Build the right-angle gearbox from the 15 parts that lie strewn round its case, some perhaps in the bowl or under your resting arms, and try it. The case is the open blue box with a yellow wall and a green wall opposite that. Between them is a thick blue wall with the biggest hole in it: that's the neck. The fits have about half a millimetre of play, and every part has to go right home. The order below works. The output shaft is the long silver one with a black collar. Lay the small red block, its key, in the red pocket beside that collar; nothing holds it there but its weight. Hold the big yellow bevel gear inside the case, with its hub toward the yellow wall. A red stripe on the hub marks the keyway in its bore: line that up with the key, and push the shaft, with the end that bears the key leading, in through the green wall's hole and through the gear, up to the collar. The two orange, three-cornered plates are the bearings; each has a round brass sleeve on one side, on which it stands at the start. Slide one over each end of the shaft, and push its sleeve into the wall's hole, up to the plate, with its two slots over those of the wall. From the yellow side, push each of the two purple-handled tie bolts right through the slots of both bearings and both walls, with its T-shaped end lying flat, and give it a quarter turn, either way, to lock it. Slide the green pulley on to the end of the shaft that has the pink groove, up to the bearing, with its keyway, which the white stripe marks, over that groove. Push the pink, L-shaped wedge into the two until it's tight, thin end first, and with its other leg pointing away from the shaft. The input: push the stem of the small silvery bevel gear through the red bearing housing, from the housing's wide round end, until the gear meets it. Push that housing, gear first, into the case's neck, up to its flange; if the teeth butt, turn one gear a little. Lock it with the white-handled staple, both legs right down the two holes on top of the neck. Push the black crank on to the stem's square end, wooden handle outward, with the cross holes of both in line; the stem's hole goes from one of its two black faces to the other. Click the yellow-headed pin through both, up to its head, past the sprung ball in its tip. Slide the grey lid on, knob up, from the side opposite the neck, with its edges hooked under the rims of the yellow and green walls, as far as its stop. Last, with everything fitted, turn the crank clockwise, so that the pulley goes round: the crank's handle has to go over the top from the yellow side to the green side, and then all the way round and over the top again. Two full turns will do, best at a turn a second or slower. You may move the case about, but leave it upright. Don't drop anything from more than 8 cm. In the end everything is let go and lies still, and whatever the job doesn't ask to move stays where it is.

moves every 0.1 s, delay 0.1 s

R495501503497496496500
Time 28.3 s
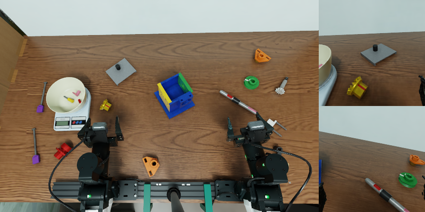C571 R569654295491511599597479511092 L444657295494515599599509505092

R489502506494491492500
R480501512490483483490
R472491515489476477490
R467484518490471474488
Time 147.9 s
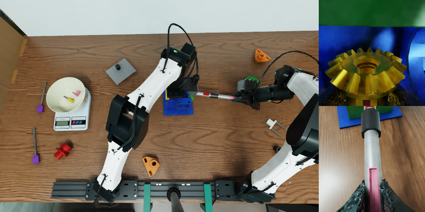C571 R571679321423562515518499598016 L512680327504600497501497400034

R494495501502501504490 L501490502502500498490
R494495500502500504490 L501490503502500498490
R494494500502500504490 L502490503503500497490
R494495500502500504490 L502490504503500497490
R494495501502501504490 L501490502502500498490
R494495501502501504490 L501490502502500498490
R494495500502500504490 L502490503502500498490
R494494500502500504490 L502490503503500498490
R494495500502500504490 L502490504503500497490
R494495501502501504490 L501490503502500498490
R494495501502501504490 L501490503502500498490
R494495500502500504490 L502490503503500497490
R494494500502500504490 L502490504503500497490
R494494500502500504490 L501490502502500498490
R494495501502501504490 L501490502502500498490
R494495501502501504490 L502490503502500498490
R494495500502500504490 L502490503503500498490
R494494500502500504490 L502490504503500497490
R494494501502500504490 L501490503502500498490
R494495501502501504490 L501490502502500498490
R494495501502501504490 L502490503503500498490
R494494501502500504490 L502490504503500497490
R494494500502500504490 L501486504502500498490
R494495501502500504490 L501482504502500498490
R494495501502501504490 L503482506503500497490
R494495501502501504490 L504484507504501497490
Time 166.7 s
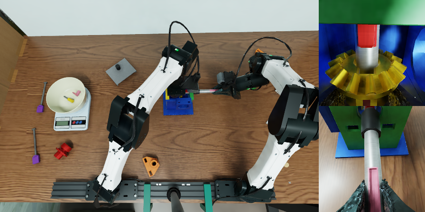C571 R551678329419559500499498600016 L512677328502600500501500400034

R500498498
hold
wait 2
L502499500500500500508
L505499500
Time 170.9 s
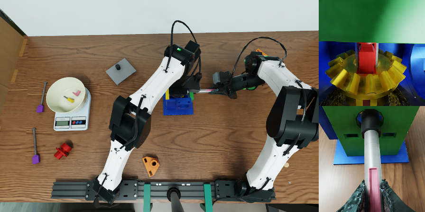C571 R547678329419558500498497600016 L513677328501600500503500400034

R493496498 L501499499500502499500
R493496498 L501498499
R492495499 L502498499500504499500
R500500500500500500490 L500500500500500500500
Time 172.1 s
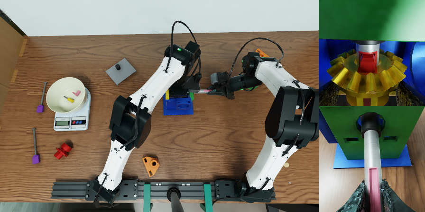C571 R545678329418558500498497600016 L513678328500600500502500400046

L500498500
L500488500
L501478501
L502467504
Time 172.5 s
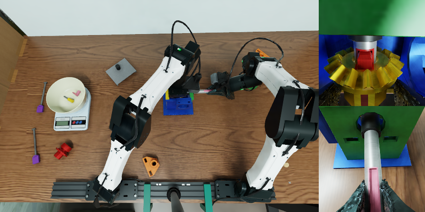C571 R545678329418558500498497600016 L512676327499600499502499400044

L504463505503500498500
L502465499507499496500
L499466493511498495500
R499500500 L492471476507496500507
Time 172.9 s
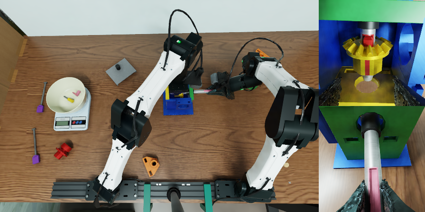C571 R545678329418558500498497600016 L513667327501600501503501400044

L487468465503494505507
R498499500 L486475461501492508500
R497499500 L483488460499491511500
R496499500 L481494460499490512500
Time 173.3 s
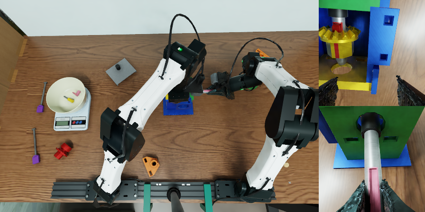C571 R545678329418558500498497600016 L510662314495600500508500400050

R494499500 L480495460499490512500
R494499500 L484492472501492509500
R493498500 L484492472502492508500
R493498500 L483495469502492509500
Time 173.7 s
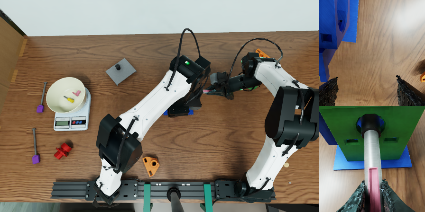C571 R545678329418557500499498600016 L507663303484599494514497401050

R492498500 L481497462501491510500
R493498500 L485495472502493507500
R494497500 L485497472502492508500
R494497500501500497490 L483499469501492508500
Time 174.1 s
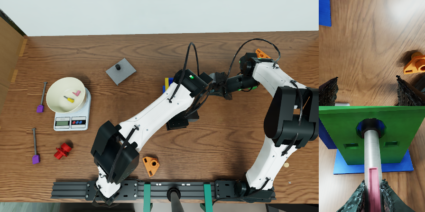C571 R543679329417556500499499600016 L503665291475596490522496403050

R493497500501500497490 L482501462500492510500
R494497500501500497490 L485499472501493507500
R494497500501500497490 L486500472501493508500
R494496500501501497490 L485503468500492510500
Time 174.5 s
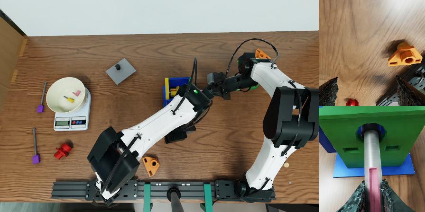C571 R541678329417556500499499600016 L498668280465593485529496404050

R493496500502500497490 L484506462499492512500
R495496500501500497490 L487503471500493509500
R495495500 L487506473500493507500
R495494500 L487510471500492507500
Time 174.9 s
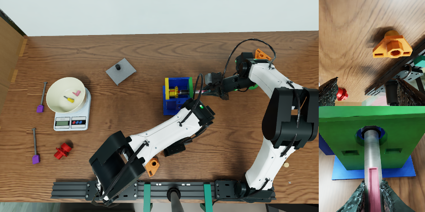C571 R540679329418557500499499600016 L494672269454587481534497406050

R493494500 L488514468499492507500
R493494500 L493510476500494505500
R492494499 L495511483500494503500
R491493499 L496513487501495501500
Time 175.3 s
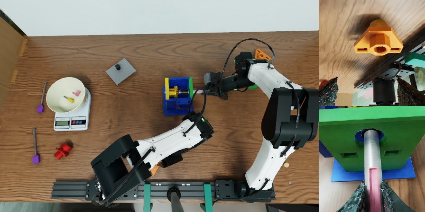C571 R539679329418557500499499600016 L491676261449583477538498408050

R491493498 L496511490500497501500
R490493498502500498490 L497506493
R489493498 L499503497
R489493498 L498502498
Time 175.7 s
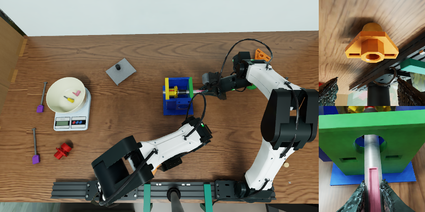C571 R537679329419558500499498600016 L491679259449582476541499409050

R490493498 L498501498
R492493498 L498501498
R494493498 L498501499
R496493498 L498501499
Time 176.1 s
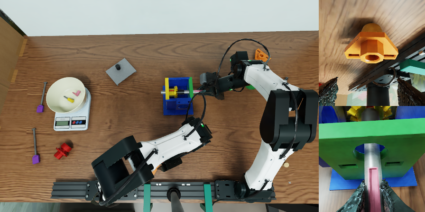C571 R535679329419558500500499600016 L491679259449582476541499409050

R496493499 L498501499
R499493499 L498501499
R501493499 L498501499
R503493499 L498501499
R505493500
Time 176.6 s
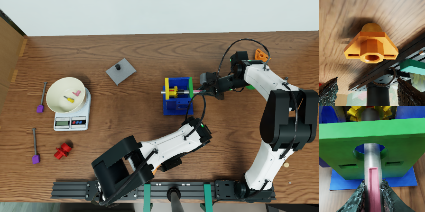C571 R535679329419558500500499600016 L490680258448582476541499409050

R507493500
R508493500
R509493502503500499490
R509493503503500499490
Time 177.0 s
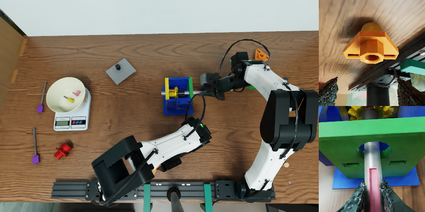C571 R536679328419558499499500600016 L490680258448582476541499409050

R507493503503500499490
R506493504503500499490
R505493504503500499490
R505493504503500499490
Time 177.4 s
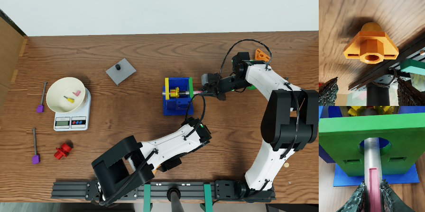C571 R537679328419558499499499600016 L490680258448582476541499409050

R505493504503500499490
R505493504503500499490
R504493504
R504493504
R504493504
R504493504
R505493504
R504494504
R502494504
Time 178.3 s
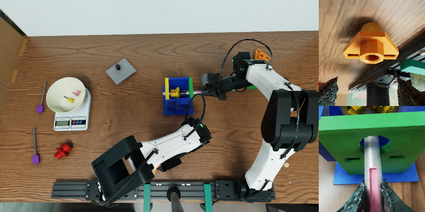C571 R538679328419559499499499600016 L490680258448582476541499409050

R501494503
R501494503
R501494503
R501494503
R501494503
R501494503
R501494503
R501494502
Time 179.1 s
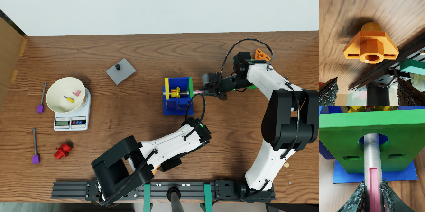C571 R538679328420560500498498600016 L490680258448582476541499409050

R500494502
R500494502
R500494502
R500494502
R499494502 L501506499500500500512
R499494502 L502512498500500500512
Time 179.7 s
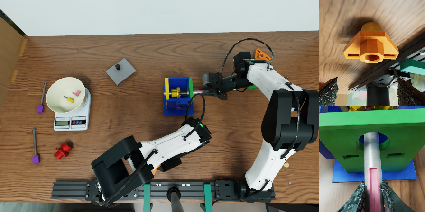C571 R538679329420560500498498600016 L490680258449582476541499409053

R499494502 L499517496500501501512
R499494502 L496518495499501502507
R499494502 L494517495499501503500
R499494501 L495514496499500504500
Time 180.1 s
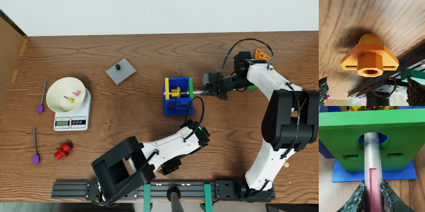C571 R538679329420560500498498600016 L490684258451584477541499409068

R499494501 L495512496499500504500
R499495501 L494512496498500504500
R499495501 L493512496498500504500
R499495501 L493513496498500504500
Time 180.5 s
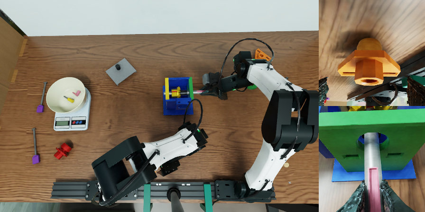C571 R538679329420560500498498600016 L489687257451584477541499409068

R499495501 L494510496498500504500
R499495501 L494509497498500504500
R499495501 L496508497499500503500
R498495501 L496507498499500503500
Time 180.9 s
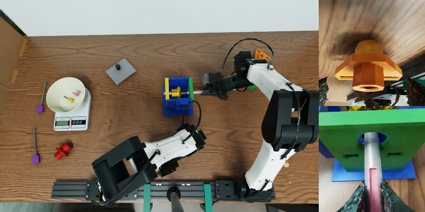C571 R539678329420560500499498600016 L488688256450584477541499409068

R498495501 L497506498498500503500
R498496501 L497505498499500503500
R498497501 L498505498499500503500
R498497500 L498505499499500503500
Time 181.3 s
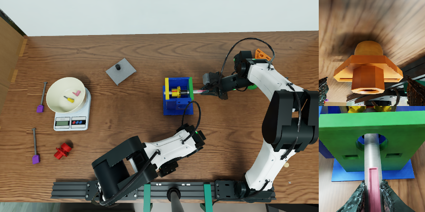C571 R539678329420560501499497600016 L488689256450584477541499409068

R498498500 L498504499499500503500
R498498500 L498504499499500503500
R498498500 L498504499499500503500
R498498500 L498504499499500503500
R498498500 L498504499499500503500
R498498500 L498504499499500503500
R498498500 L499503499
R498498500
R498498500
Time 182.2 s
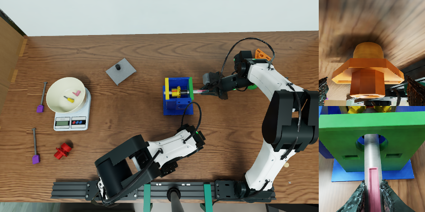C571 R539678329420560501499497600016 L487690256449582476541499409068

hold
hold
L500500500500500500460
L500500501500500500460
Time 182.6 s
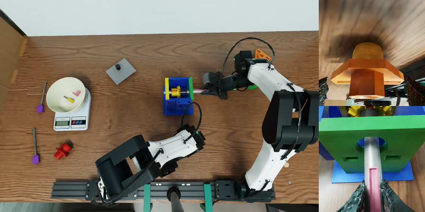C571 R538677329419559501499497600016 L487690256448582476541499409047

L500500501500500500460
L500500501500500500471
L500500501500500500474
L500500501500500500474
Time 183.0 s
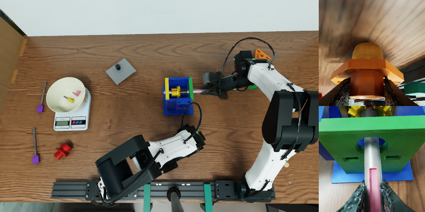C571 R538677329419559501499497600016 L487690256448582476541499409027

L500500501500500500474
L500500501
L500500501
L500500501
L501500500
L501493500
L501487500
L501477509501501495490
R501500500 L503469518503502488490
R501500499500501500490 L504467537506505475490
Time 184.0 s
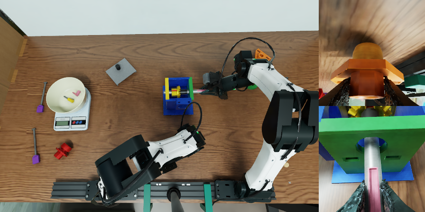C571 R538677329419559501499497600016 L486687256447581475541499409027

L503469552509508466490
R501501498 L501476562510511461490
R501502498 L496480561510514462490
R501503498 L492485556508517464490
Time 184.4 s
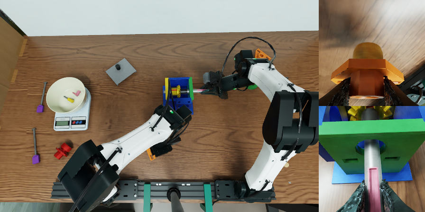C571 R538676329419559501499497600016 L487679277485598488539495408027

R500504498 L494487551507519463490
R500504498 L498489550507520461490
R501504498 L502489548508520459490
R501504498 L506489548509520457490
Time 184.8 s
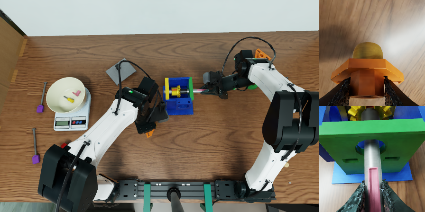C571 R538676329419559501499497600016 L483678295515599496530492405027

R501504498 L510491551510519456490
R500504498 L513488557512518454490
R500504498 L514484561515517452490
R501503498 L517483556516515455490
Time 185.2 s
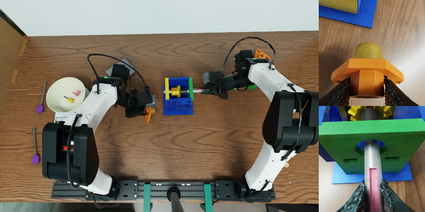C571 R538676329419559501499497600016 L480681312552586496516486402027

R501503497 L519483550517513458490
R500503497 L522479533515510469490
R500504497 L522476521512507478490
R500504497 L518475512510504486490
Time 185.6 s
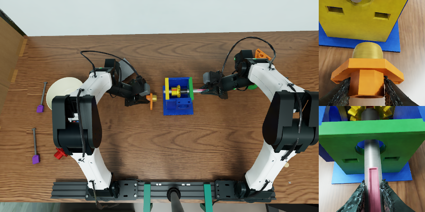C571 R538676329419559501499497600016 L483683324576565496503490401027

R501504497 L514478511508502490490
R501504497 L510482508506501492490
R500504497 L509483506505501493490
R501504497 L509484505505501494490
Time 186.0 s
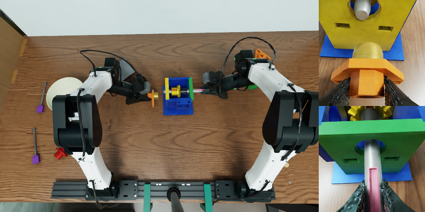C571 R538676329419559502499497600016 L485681326579561498502494400027

R501504497 L508484505504501494490
R501504497 L508484504504501494490
R500503497 L508484503504502494490
R500504497 L508484503503501494490
R501504497 L508484504504501494490
R500504497 L508484504504501494490
R500503497 L508484503503501494490
R501504497 L508484503503501494490
R500504497 L508485504504501494490
R500504497 L508485504504501494490
R501504497 L508485503503501495490
R501504497 L508485503503501495490
R500504497 L508485503503501495490
R500504497 L508485503504501494490
R500504497 L508485504504501494490
